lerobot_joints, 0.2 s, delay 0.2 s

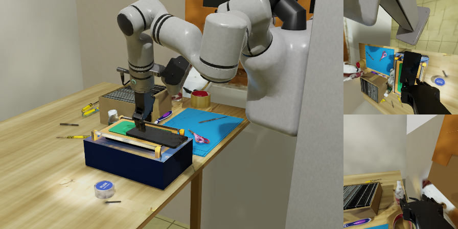R joints 29 120 -70 -108 -162 -77 175, 523 -214 178, 82 15 -56, 18 -98 -1, 64. L joints 36 -59 56 118 73 82 -24, 185 362 165, 34 -30 -89, -36 83 -42, 33. Camera -544 946 555, 68 -63 -37, -68 -73 0
{"right_j1.pos": 29.3, "right_j2.pos": 120.1, "right_j3.pos": -69.7, "right_j4.pos": -107.8, "right_j5.pos": -161.6, "right_j6.pos": -76.9, "right_j7.pos": 175.1, "right_grip.pos": 100, "left_j1.pos": 36.4, "left_j2.pos": -59.4, "left_j3.pos": 55.8, "left_j4.pos": 118.2, "left_j5.pos": 73.3, "left_j6.pos": 82.1, "left_j7.pos": -24.0, "left_grip.pos": 51}

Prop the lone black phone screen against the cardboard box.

{"right_j1.pos": 29.3, "right_j2.pos": 120.1, "right_j3.pos": -69.7, "right_j4.pos": -107.8, "right_j5.pos": -161.6, "right_j6.pos": -76.9, "right_j7.pos": 175.1, "right_grip.pos": 100, "left_j1.pos": 52.8, "left_j2.pos": -80.0, "left_j3.pos": 49.9, "left_j4.pos": 108.4, "left_j5.pos": 64.5, "left_j6.pos": 87.7, "left_j7.pos": -0.6, "left_grip.pos": 50}
